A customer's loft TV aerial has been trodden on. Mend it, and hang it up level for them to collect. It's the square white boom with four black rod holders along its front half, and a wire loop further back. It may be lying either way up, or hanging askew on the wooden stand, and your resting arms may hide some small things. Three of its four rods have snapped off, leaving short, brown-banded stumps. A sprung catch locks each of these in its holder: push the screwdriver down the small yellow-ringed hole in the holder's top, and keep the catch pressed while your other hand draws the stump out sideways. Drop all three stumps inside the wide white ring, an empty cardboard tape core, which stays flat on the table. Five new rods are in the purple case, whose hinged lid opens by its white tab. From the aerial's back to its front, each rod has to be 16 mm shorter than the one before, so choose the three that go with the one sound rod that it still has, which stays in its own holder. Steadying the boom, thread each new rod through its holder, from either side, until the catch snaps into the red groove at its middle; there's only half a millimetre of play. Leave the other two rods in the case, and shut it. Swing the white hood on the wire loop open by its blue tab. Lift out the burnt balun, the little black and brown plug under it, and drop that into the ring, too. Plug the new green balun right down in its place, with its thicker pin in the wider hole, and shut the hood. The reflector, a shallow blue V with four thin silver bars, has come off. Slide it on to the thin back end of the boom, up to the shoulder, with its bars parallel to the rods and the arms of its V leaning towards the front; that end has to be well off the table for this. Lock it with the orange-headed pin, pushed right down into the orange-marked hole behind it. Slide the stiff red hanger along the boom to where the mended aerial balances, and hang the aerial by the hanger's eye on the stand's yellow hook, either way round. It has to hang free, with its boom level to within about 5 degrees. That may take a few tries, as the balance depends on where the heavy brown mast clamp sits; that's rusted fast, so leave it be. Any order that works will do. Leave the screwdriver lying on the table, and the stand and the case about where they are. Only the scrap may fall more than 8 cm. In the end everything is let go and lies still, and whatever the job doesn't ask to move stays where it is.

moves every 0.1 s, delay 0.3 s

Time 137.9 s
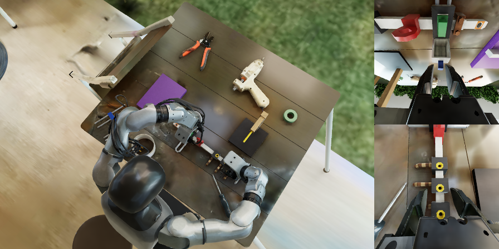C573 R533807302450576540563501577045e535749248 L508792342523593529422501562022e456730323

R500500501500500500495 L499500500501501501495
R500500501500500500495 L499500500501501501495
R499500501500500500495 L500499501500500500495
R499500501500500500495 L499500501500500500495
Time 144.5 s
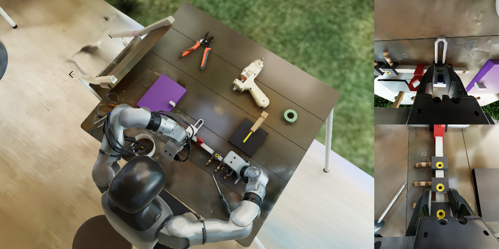C573 R533807302450576540563501577030e535749248 L493801324512598513422501563019e451728325

L509486509
L513492514
L514497515
L513499515
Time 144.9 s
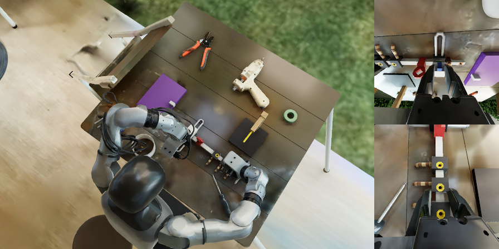C573 R533807302450576540563501577030e535749248 L494793325511598514423500563019e449725324

L508503508
L502507502
L499510496
L497513494
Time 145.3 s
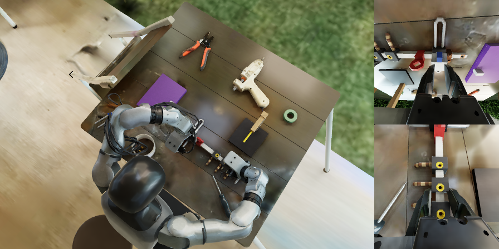C573 R533807302450576540563501577030e535749248 L498793330510599513422500563019e452727324

L498509496
L499504499
L499497500
L499491500
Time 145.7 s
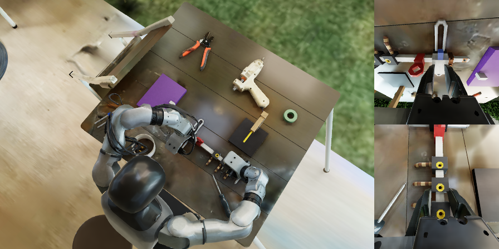C573 R533807302450576540563501577030e535749248 L497796329511599513423500563019e452728324

L499487500
L501486500
L502488500
L502488499
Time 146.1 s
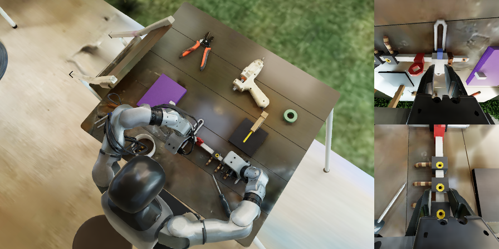C573 R533807302450576540563501577030e535749248 L497795329512598513423500563018e452728324

L502488499
L503488499
L503490499
L503493500
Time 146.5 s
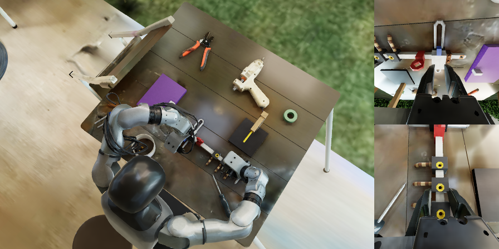C573 R533807302450576540563501577030e535749248 L496792329511598514423500563018e451726324

L502495500
L502496500
L502496500
L502496500
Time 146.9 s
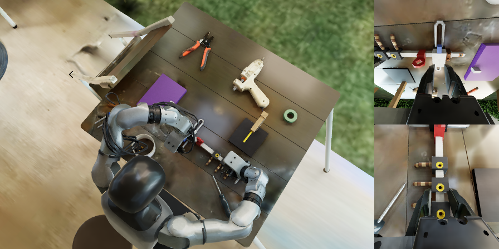C573 R533807302450576540563501577030e535749248 L497790329511599513423500563018e451725323

L503496500
L503497500
L503497500
L502497499
L502497499
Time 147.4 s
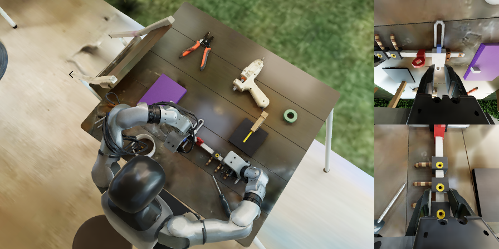C573 R533807302450576540563501577030e535749248 L497790329511598513422500563018e450725323

L502497499
L502497499
L502497499
L502498499
L502498499
L502498499
L502498499
L502498500
L501498500
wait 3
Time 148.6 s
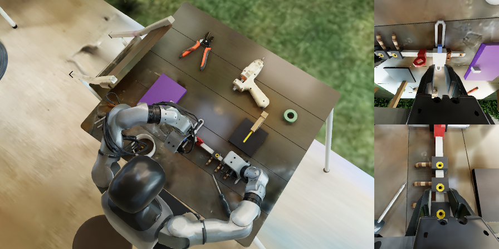C573 R533807302450576540563501577030e535749248 L497789329511598513423500563018e450725323

hold
R500500504500504500490
R500500508500509500490
R500500512500513499490
R499500513500514499490
R496500513500514500490
R495500514500514500490
R494500515500513500490
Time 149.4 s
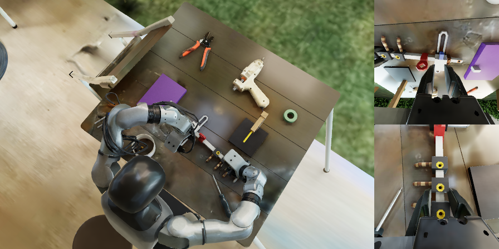C573 R533807305456577546573501569030e535748247 L497789329512598513422501563018e450725323

R493500516500513500490
R490500517501513501490
R488500518501513501490
R486500519501512501490
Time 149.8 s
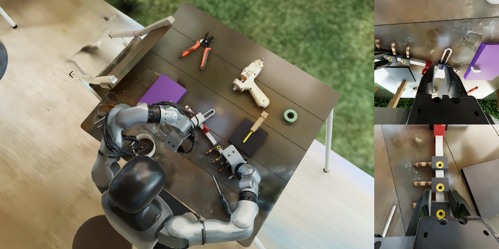C573 R533807309464577552582501557030e535746247 L497789329512598513422501563018e450725323

R484500518500511501490
R487499513500507501490
R488500511500506501490
R489500511501505500490
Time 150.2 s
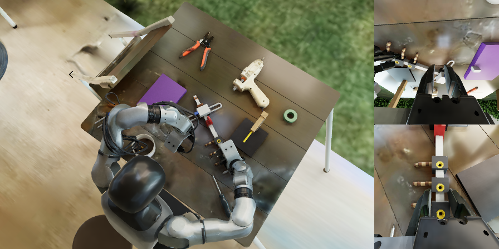C573 R531807314474577558591500541030e535746249 L497789329512598513422501563018e450725323

R489499511501505500490
R489499510501504501490
R490500508
R490499508500502501490
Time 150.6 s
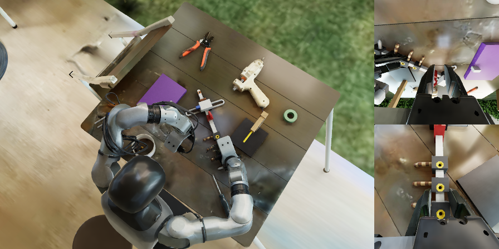C573 R529808317479577560595500532030e535747251 L497789329512598513422501563018e450725323

R489499509500502501490
R489500509500502501490
R491500506
R492499505501500500490
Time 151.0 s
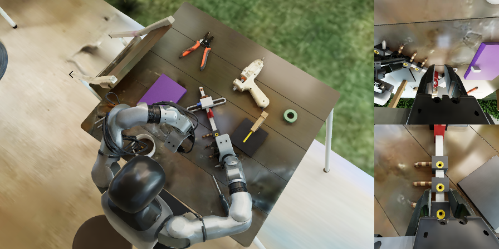C573 R527808320483577561596501526030e534747253 L497789329512598513422501563018e450725323

R493499504
R494500503
R494499503
R494499503
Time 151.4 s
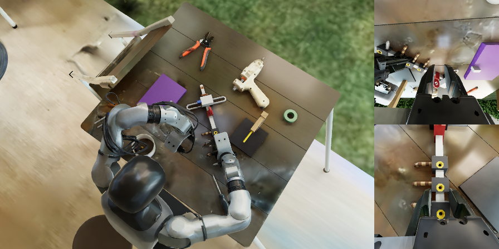C573 R526808321484577561597500524030e534747254 L497789329512598513422501563018e450725323

R494500503
R494500503
R494499503
R494499503
R494500503
R494500503
R494499503
R494499503
R494500503
R495499502501499501519
R497499501501499501519
R498499501501498501513
R500498501
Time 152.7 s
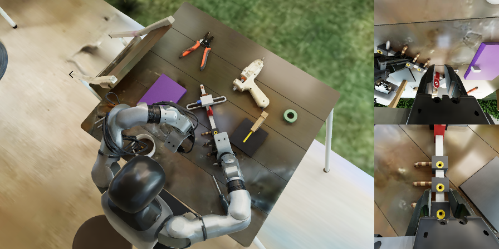C573 R526808321485578561597500524033e534747254 L497789329512598513422501563018e450725323

R500485500
R500472499
R498470487503498500500
R495474477505497502500
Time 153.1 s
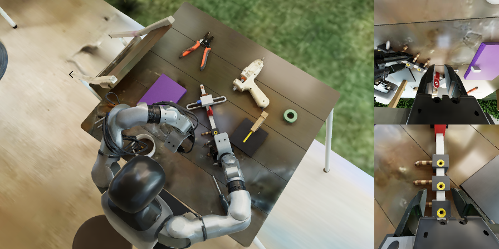C573 R527807320484578561597502524048e534747253 L497789329512598513422501563018e450725323

R494481477505496502500
R491484477506495502500
R492487472506495502500
R495487469507495502500
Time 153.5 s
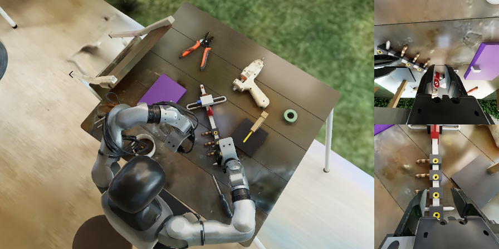C573 R530799313485577562597500523048e535741245 L497789329512598513422501563018e450725323

R493489469507494502500
R494493467507494502500
R494494468507494502500
R494497468507494502500
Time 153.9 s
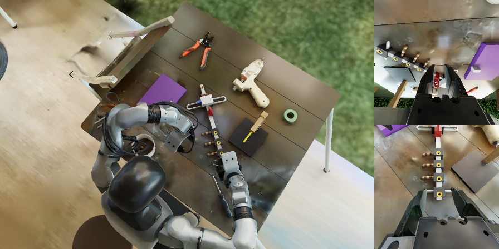C573 R530795301483573566597501524048e534737232 L497789329512598513422501563018e450725323

R495499466507494502500
R495502466507495502500
R496504466507495502500
R498506467506496502500
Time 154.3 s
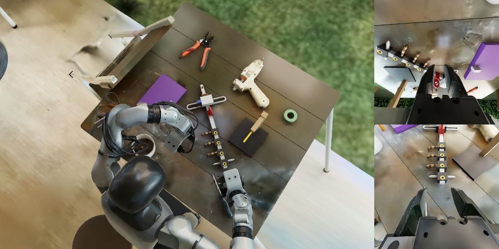C573 R531794288480569570596501526048e529732221 L497789329512598513422501563018e450725323

R499507468506496501500
R498505477504497501500
R497505481503497501500
R497505483502497502500
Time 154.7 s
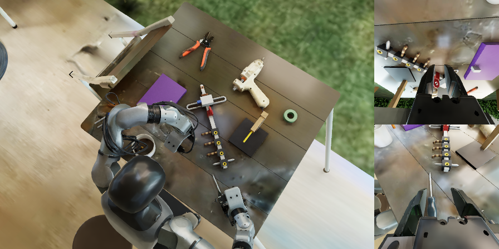C573 R531796274477563574596501530048e526730217 L497789329512598513422501563018e450725323

R497507482502498502500
R497506485502498502500
R496505488
R496504489
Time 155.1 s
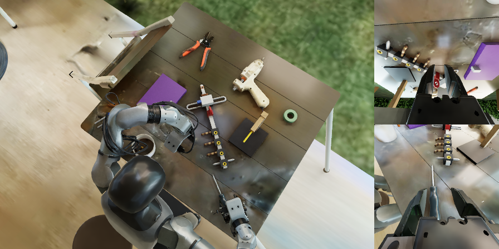C573 R532797269475561575595500531048e526731216 L497789329512598513422501563018e450725323

R495505489
R495505491501499502500
R495505491
R496504491
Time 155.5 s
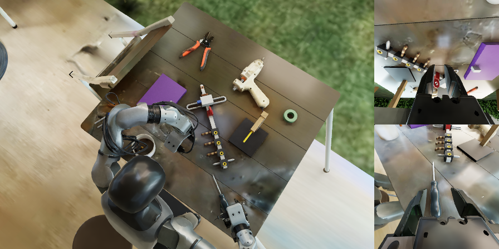C573 R532798265475560576595499532048e527732216 L497789329512598513422501563018e450725323

R496504492
R496503495
R495503496
R495503496
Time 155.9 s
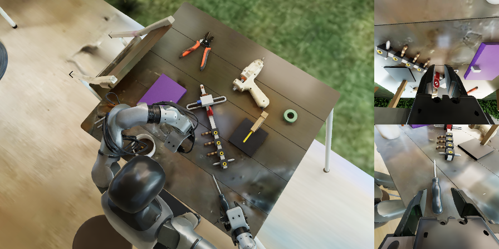C573 R532799263474559577595499532048e527733216 L497789329512598513422501563018e450725323

R495503497
R495503496
R495503496
R495503496
R495503497
R495503497
R496502497
R496502497
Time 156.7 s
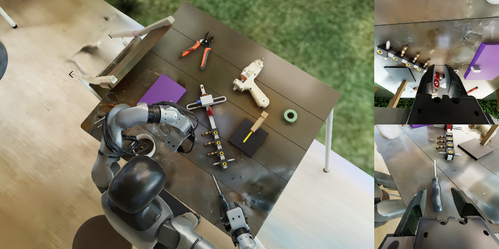C573 R532799263474558577595499533048e527733217 L497789329512598513422501563018e450725323

R496502498
R497502498
R497502498
R497502498
R497502498
R497502498
R497501498
R498501499
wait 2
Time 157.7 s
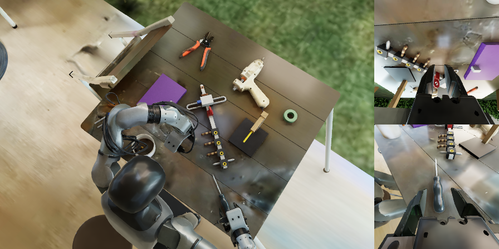C573 R531800262473559577595500533048e527734217 L497789329512598513422501563018e450725323

R499507500500498500500
R498513502500497500500
R499517503
R500516503500498499500
R500514504
R500512506
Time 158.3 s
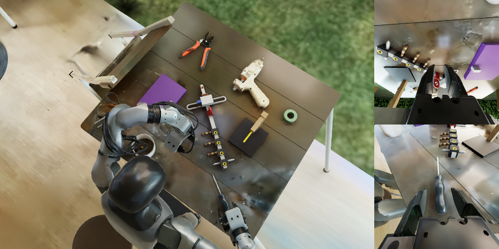C573 R530803263471558576594501535048e528737218 L497789329512598513422501563018e450725323

R500508504
R500504501
hold
hold
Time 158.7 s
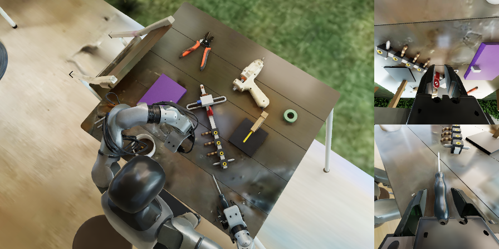C573 R530808265470558576593501537048e530741219 L497789329512598513422501563018e450725323

R501501499499500500460
R501501499499500500460
R501501499499500500467
R500501499499500500474
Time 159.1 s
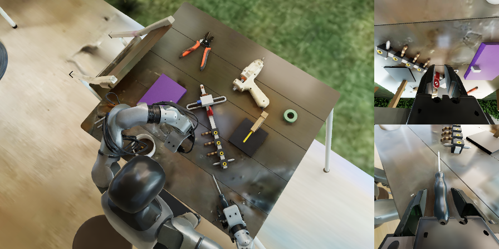C573 R530808265470558576593500536033e530741220 L497789329512598513422501563018e450725323

R500501499499500500474
R500501499499500500474
hold
hold
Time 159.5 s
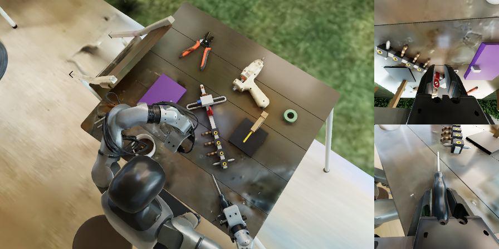C573 R530808265470558576593500537027e530741220 L497789329512598513422501563018e450725323

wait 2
R501489501500499498490
R501478502500497497490
R498477508502491492490
R495483515504485489490
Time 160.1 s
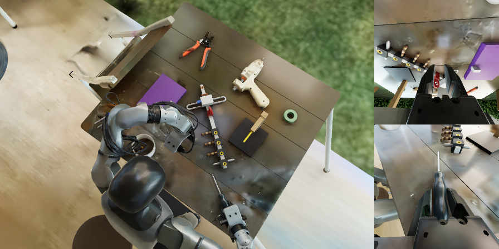C573 R530808265470559575593500536027e530740219 L497789329512598513422501563018e450725323

R495489516504482486490
R498489516505483485490
R498489516505483484490 L503501498497493498500
R498488516506483484490 L505501496493487496500
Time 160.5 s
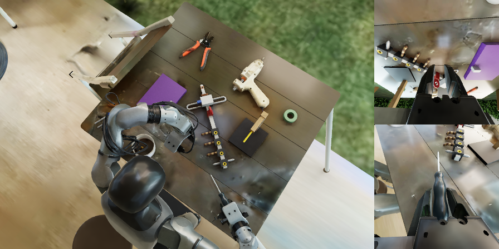C573 R530802267468563571588491547027e529735218 L497789329512598513422501563018e450725323

R498487517506482484490 L507502494490482494500
R498487517506482484490 L507502494488481493500
R498486517506482484490 L507502493488481492500
R498486517505482485490 L507502493488482492500
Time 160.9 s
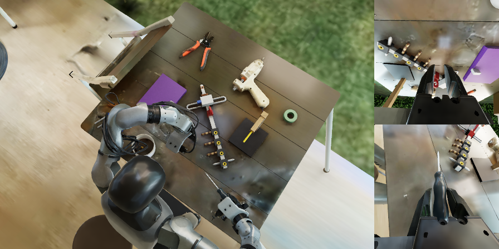C573 R530800271466567567573474563027e528734219 L498789328513599510417506556018e450725323

R498485517505482485490 L508502493489482493500
R498485517505482485490 L508503493488482493500
R497485517506481485490 L508502493488481493500
R497484518506481484490 L508502493488481492500
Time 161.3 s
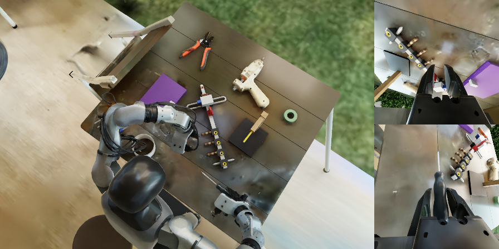C573 R530797276466571562552459575027e529733220 L500789327520598501408519534018e448726325

R495484518506481485490 L509502493489482492500
R495484518506481485490 L508503493489482493500
R495484518506481485490 L508503493488482493500
R496483518506480484490 L508502493488481493500
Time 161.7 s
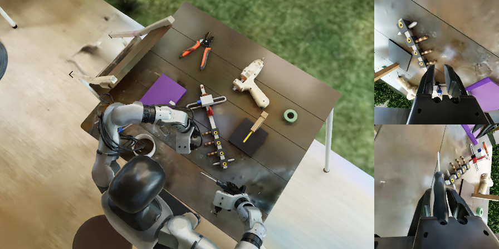C573 R531793280468575558528449582027e529732221 L502790325529595494405530510018e446727326

R495482518505480485490 L508502494489481492500
R495482518505480485490 L508502493489482492500
R496482517506481485490 L507503494489482493500
R497482517506481484490 L508503493488482493500
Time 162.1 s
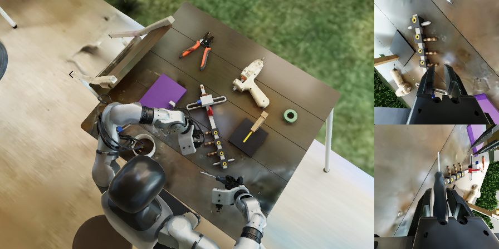C573 R531789285471579554500443582027e530732222 L505791323539591489408537484018e444729327

R496482517506481484490 L508503493488482493500
R496482518506481484490 L508503494489482492500
R497482517506481484490 L508503494489482492500
R497482517506481484490 L508503494489482493500
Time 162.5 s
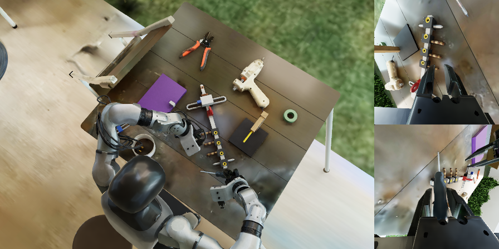C573 R530784290475582551472443577027e531732225 L507792321549586487418540459018e443731328

R497483517506481484490 L508503494489482493500
R497483517506481484490 L508503494489482493500
R497483517506481484490 L508504493489482492500
R497483517506481485490 L508503493489482492500
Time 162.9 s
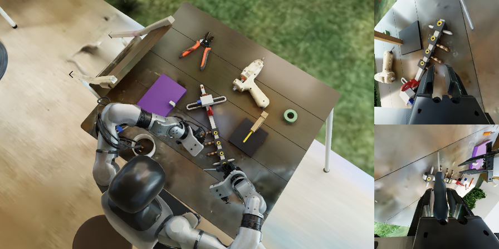C573 R530780295480584550446448566027e532731229 L510794320559580488434540437018e443734329

R497484517506481485490 L508503492489483492500
R497484517507481484490 L508503492489483493500
R497484517507481484490 L508503492489483492500
R497485517507481484490 L509502492488483491500
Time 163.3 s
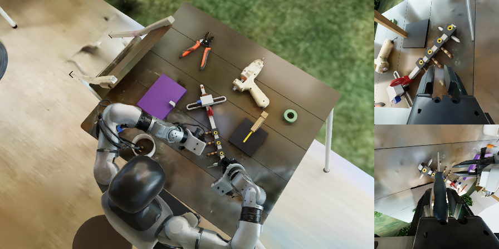C573 R530777300486585550425458551027e533731234 L512796318568573494454536419018e442739330

R497486517506482484490 L509502492488483491500
R497486517507482483490 L510501492489483491500
R497487517507482483490 L510501493489483491500
R497489516506482484490 L509501493490484492500
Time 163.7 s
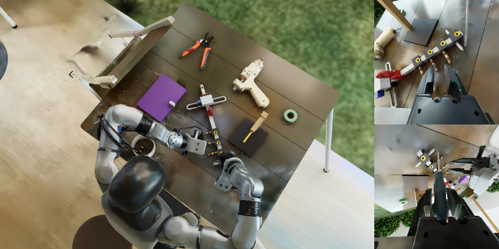C573 R530774305492585553408473529027e534731239 L514799316575566501479526406018e443745330

R497491512505487489490 L507499495493489494500
R497492511505489490490e501504507 L506498496493490494500
R496493511505489490490 L506500496493489494500
R497492511504489490490 L506501494492489494500
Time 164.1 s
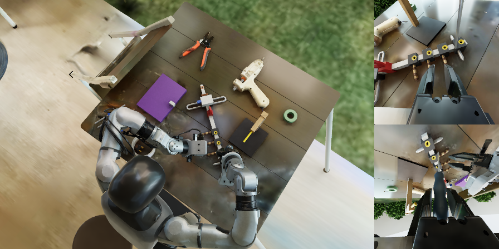C573 R530772309496583555402487512027e534731242 L516800315578562508497517401018e444750330

R497491509504492493490 L506500495492488494500
R497492506503495495490 L506500496492487493500
R496492505503496497490 L506500496493489494500
R497493505502497498490 L505498498496493495500
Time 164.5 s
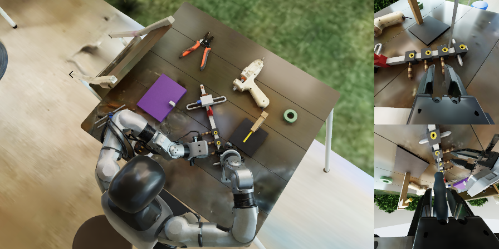C573 R530773312498582557400497502027e534732243 L518802314580558514511508401018e445755329

R497493505502498499490 L503497499498497497500
R497493504 L501497498
R497492503 L501498497
R497492503 L501498496
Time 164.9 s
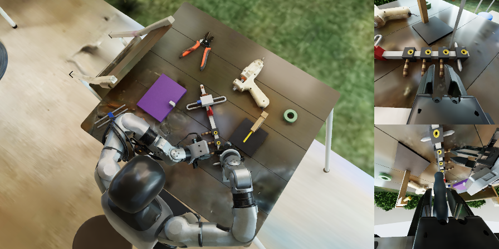C573 R529773312499582558400500499027e534732244 L519803313581556520523501403018e446759328

R497492504 L501498496
R497492503 L501498496
R497492503 L501498496
R497492504 L501498496
R497492503 L501498497
